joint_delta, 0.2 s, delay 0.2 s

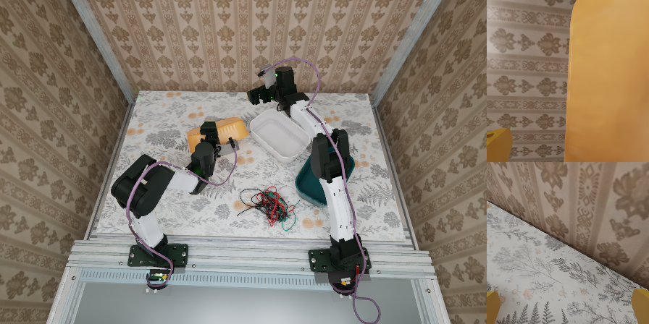R joints 16 141 126 -13 -14 -7, 630 -40 165, 73 52 -46, 58 -82 -1, 94. L joints -34 102 37 59 -25 79, 425 130 142, 99 -10 -11, -13 -12 -98, 87. Camera -175 -6 948, 50 3 -86, 3 -100 -2

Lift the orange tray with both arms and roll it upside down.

R500500500500500500501 L460528627124366292507
